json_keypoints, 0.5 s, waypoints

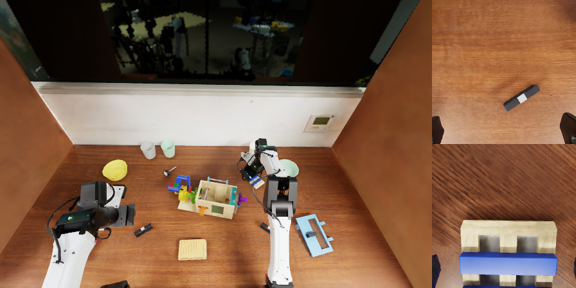R 538 -248 27, 20 15 -97, 60 -80 0, 93. L 246 283 199, 48 0 -87, 2 -100 0, 84. Camera -57 -32 886, 69 -3 -73, -1 -100 3
{"right": {"points": [514.1, -266.6, 143.0, 504.3, -203.1, 26.9, 572.7, -293.2, 27.0]}, "left": {"points": [188.2, 282.3, 304.0, 247.2, 230.7, 199.2, 245.6, 335.0, 198.9]}}

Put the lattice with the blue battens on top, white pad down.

{"right": {"points": [514.5, -266.2, 136.3, 505.3, -202.6, 20.0, 573.9, -293.8, 20.7]}, "left": {"points": [187.8, 281.7, 304.0, 246.7, 230.4, 198.9, 245.3, 334.9, 199.1]}}
